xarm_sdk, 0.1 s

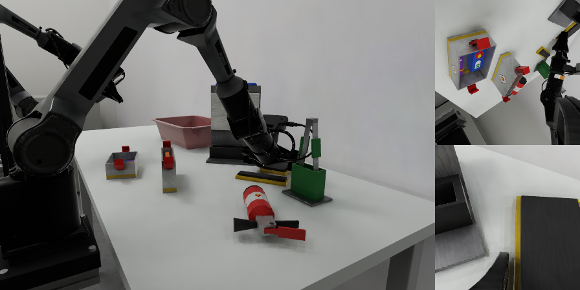R 533 -190 18, 73 32 -61, 40 -92 0, 93. L 221 166 187, 38 -73 -57, 82 -3 57, 0. Camera -6 -723 243, 53 82 -22, 84 -55 0
right.set_servo_cartesian([533.0, -190.5, 17.9, 179.9, -52.7, 23.6])
right.set_gripper_position(791)
left.set_servo_cartesian([221.3, 165.6, 187.1, 135.0, 35.8, 57.8])
left.set_gripper_position(0)

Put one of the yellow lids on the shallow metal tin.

right.set_servo_cartesian([532.8, -190.4, 17.6, 180.0, -52.6, 23.4])
right.set_gripper_position(797)
left.set_servo_cartesian([221.3, 165.7, 186.8, 135.0, 35.8, 57.6])
